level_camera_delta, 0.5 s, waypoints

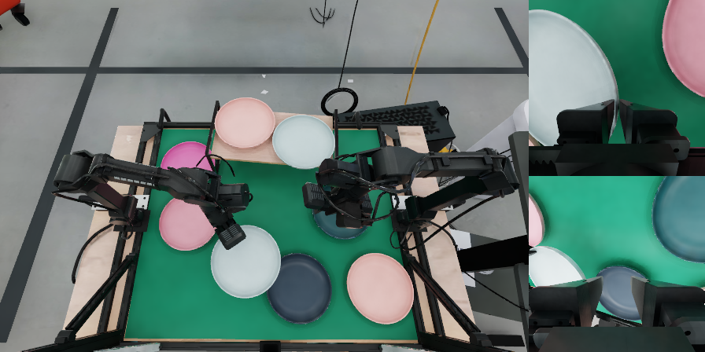R 152 701 207, -38 91 -16, 93 38 -1, 30. L -113 787 169, 20 93 -31, -54 37 76, 5. Camera 906, -1 91 41, 100 1 0

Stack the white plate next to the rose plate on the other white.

R500499501500499500500 L554464548499420499495
